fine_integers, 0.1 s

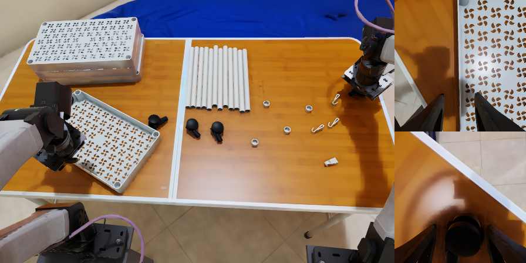R 496 -402 22, 27 -30 -92, -76 -65 -1, 55. L 185 396 89, 17 37 -91, 91 -42 0, 32. Camera -73 2 704, 49 9 -87, 10 -99 -5
49625,-40199,2248,26546,-12241,5613,5453,18519,39584,8896,-24218,-15413,-5156,3169

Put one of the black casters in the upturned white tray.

49598,-40197,2223,26534,-12249,5611,1133,18893,39522,9592,-24267,-15288,-5317,3170
